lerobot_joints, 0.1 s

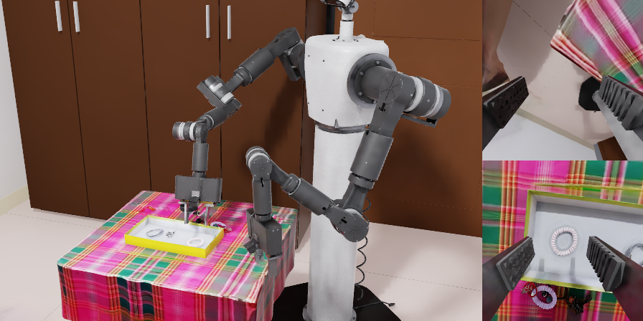R joints -29 108 33 -39 43 74 -11, 569 110 84, 16 26 -95, 85 -53 0, 58. L joints -110 -90 102 -108 -4 131 -16, 469 445 90, -5 3 -100, 4 -100 -3, 80. Camera 989 1678 878, -32 -88 -34, -94 34 0
{"right_j1.pos": -29.2, "right_j2.pos": 108.0, "right_j3.pos": 33.2, "right_j4.pos": -39.2, "right_j5.pos": 43.4, "right_j6.pos": 73.6, "right_j7.pos": -10.6, "right_grip.pos": 73, "left_j1.pos": -109.8, "left_j2.pos": -89.7, "left_j3.pos": 102.0, "left_j4.pos": -108.2, "left_j5.pos": -4.4, "left_j6.pos": 130.6, "left_j7.pos": -15.9, "left_grip.pos": 100}

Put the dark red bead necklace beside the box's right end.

{"right_j1.pos": -29.3, "right_j2.pos": 107.7, "right_j3.pos": 33.6, "right_j4.pos": -39.5, "right_j5.pos": 43.5, "right_j6.pos": 74.6, "right_j7.pos": -7.2, "right_grip.pos": 73, "left_j1.pos": -109.8, "left_j2.pos": -89.7, "left_j3.pos": 102.0, "left_j4.pos": -108.2, "left_j5.pos": -4.4, "left_j6.pos": 130.6, "left_j7.pos": -15.9, "left_grip.pos": 100}
